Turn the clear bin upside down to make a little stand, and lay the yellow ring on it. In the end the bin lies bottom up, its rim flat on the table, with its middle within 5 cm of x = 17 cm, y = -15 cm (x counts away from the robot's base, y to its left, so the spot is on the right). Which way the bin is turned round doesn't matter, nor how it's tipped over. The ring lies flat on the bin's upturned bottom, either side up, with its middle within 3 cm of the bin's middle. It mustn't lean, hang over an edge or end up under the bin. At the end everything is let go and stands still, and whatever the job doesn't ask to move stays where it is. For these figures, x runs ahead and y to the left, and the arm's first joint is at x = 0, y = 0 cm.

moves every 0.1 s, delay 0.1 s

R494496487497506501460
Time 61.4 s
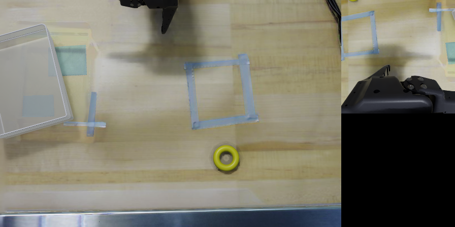C580 R491664309504591459600494498115

R487493475494511501460
R483492471493512502460
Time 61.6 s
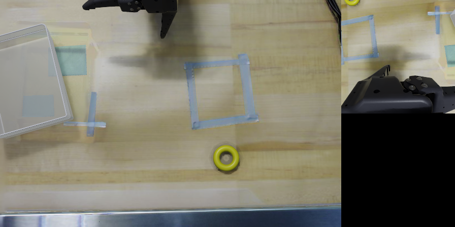C580 R490663305502590456600494494096

R483493471493510502460
R480494472493510502472
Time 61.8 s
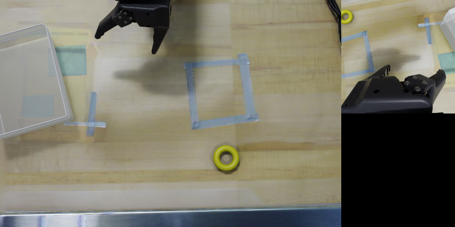C580 R487662299498588452599494486068

R477495473493510503485
R475496475493510503500
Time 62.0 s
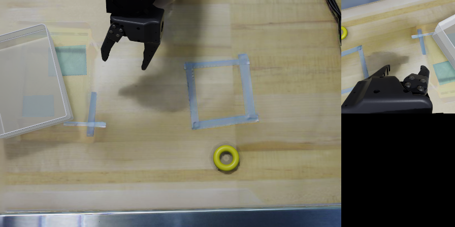C580 R483661293493585448598495479048

R473498478493510503500
R471500479494510504500
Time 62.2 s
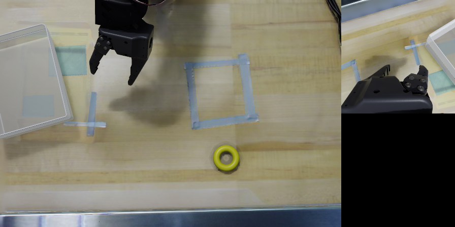C580 R479660288488582444596495472047

R470501480494510504500
R469500481494509504500
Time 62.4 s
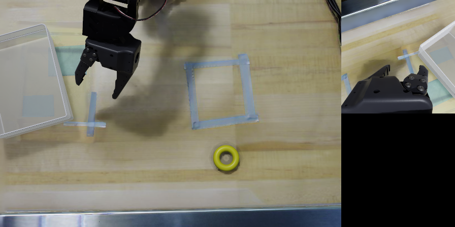C580 R473660283482579442594496466047

R470500481494508504500
R482500489496504503500
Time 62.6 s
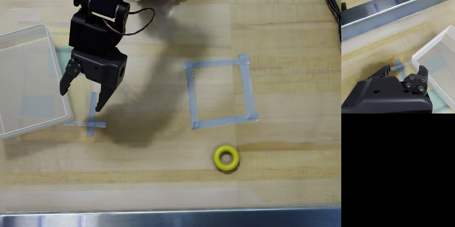C580 R466660277476575439591496459047

R483499491497503503500
R480499489496504504500
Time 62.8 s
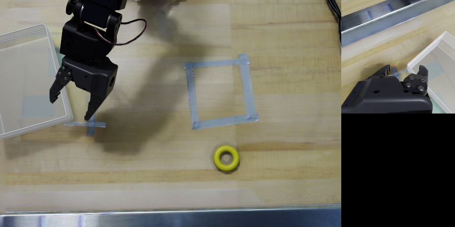C580 R464661276474575438591497458047

R480500489496504503500
R488500495498502502500
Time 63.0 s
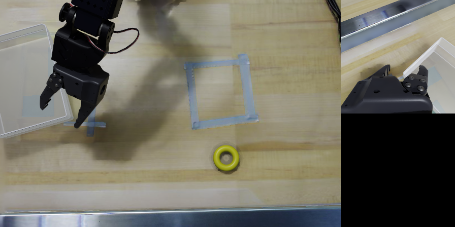C580 R461661273471572437590497456047

R489499496499502502500
R488499495498502502500
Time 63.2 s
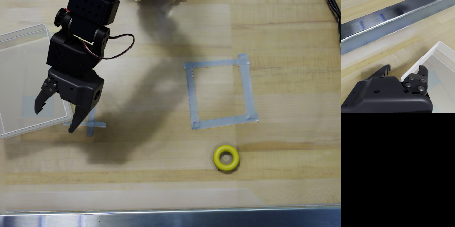C580 R459661272470572437589498455047

R488500495498502503500
R489499496498502503500
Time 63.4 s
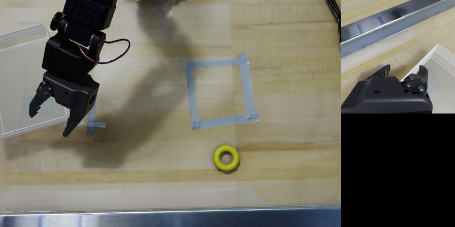C580 R457661271469570436589498454047

R490499497499502502500
R490498497499502502500
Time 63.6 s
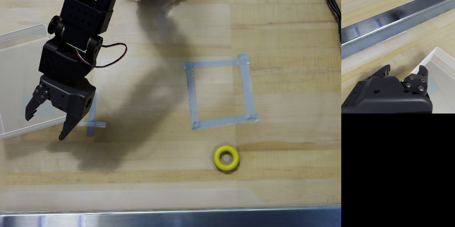C580 R456661270468569436588498453047

R491499497499501502500
R491500498499501502500
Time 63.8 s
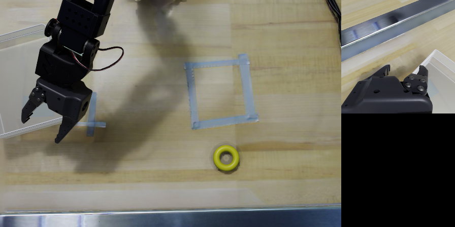C580 R455661269467569436588499453047

R493499499
R496499501
